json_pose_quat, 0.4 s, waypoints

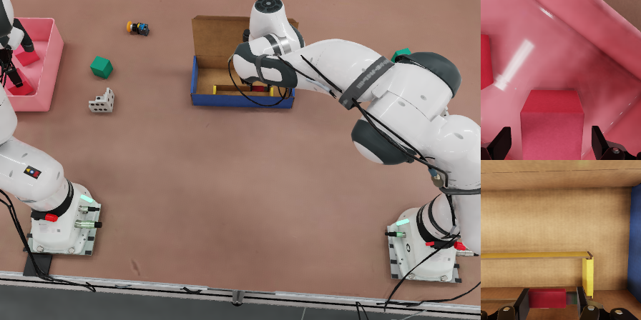R 427 -26 77, -2 -1 -100, 5 -100 1, 52. L 407 780 72, -8 10 -99, -77 -64 -1, 83. Camera -302 3 1166, 39 1 -92, 7 -100 2
{"right": {"position": [0.427, -0.026, 0.077], "rotation": [0.005, 1.000, 0.024, -0.012], "gripper": 0.052}, "left": {"position": [0.407, 0.780, 0.072], "rotation": [0.030, -0.904, 0.422, 0.058], "gripper": 0.083}}

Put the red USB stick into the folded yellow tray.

{"right": {"position": [0.436, -0.023, 0.039], "rotation": [0.004, 1.000, 0.023, -0.002], "gripper": 0.012}, "left": {"position": [0.404, 0.783, 0.063], "rotation": [0.027, -0.901, 0.428, 0.062]}}
